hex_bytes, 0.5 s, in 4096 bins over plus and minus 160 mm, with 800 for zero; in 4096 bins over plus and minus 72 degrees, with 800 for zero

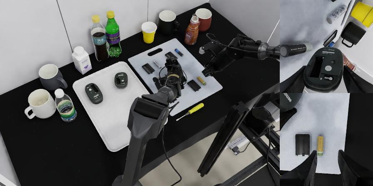R 290 872 708, -20 94 28, 82 0 57, 35. L 157 890 745, 22 42 88, -43 -77 47, 60. Camera 952, 0 83 56, 100 0 0

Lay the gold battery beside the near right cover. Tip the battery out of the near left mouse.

800800800800800800A367D38497D37F681FBB9CF3
